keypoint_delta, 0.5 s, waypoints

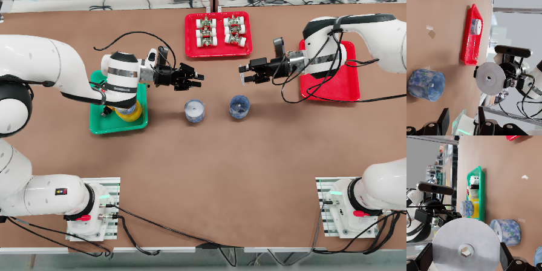R 123 835 515, -95 30 -2, 30 95 5, 83. L -39 837 494, 96 29 -2, 29 -94 14, 41. Camera 1051, -3 95 31, 100 3 0

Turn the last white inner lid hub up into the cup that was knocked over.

R416513495520431503457419505 L503511515493430505529427509
